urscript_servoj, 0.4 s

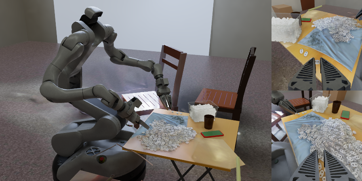R joints -76 -42 5 -130 9 -43 47, 406 -146 66, 41 58 -71, 82 -58 0, 20. L joints 73 44 -10 -105 -13 22 -53, 446 254 31, 47 -58 -66, -78 -63 1, 17. Base. Camera 882 -1600 854, -33 88 -34, 94 35 0
servoj([-1.3199, -0.7291, 0.0871, -2.2654, 0.1494, -0.7580, 0.8160]) # right
rq_move(213) # right
servoj([1.2783, 0.7630, -0.1778, -1.8357, -0.2184, 0.3858, -0.9194]) # left
rq_move(219) # left
set_base([0.000, 0.000, 0.0000])

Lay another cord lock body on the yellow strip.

rq_move(212) # right
servoj([1.2818, 0.7644, -0.1780, -1.8312, -0.2154, 0.3807, -0.9211]) # left
rq_move(225) # left
set_base([0.000, 0.000, -0.0003])
